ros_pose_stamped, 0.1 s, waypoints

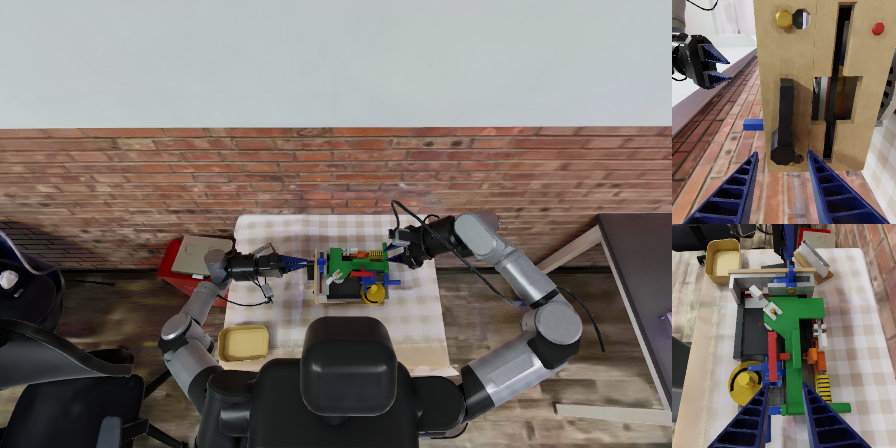R 393 -158 354, 1 70 -71, 100 0 2, 29. L 409 95 237, 2 -100 0, 0 0 -100, 42. Camera 25 -4 1296, 45 0 -89, -1 -100 0
right_pose: {position: {x: 0.3932, y: -0.1575, z: 0.3537}, orientation: {x: -0.651, y: -0.657, z: -0.274, w: 0.262}}
right_gripper: {position: 0.0291}
left_pose: {position: {x: 0.4089, y: 0.0952, z: 0.2369}, orientation: {x: -0.006, y: 0.707, z: -0.708, w: 0.006}}
left_gripper: {position: 0.0422}

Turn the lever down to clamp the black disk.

right_pose: {position: {x: 0.3931, y: -0.1576, z: 0.3537}, orientation: {x: -0.654, y: -0.656, z: -0.273, w: 0.261}}
right_gripper: {position: 0.0302}
left_pose: {position: {x: 0.4079, y: 0.0886, z: 0.2368}, orientation: {x: -0.004, y: 0.708, z: -0.706, w: 0.006}}
left_gripper: {position: 0.0426}
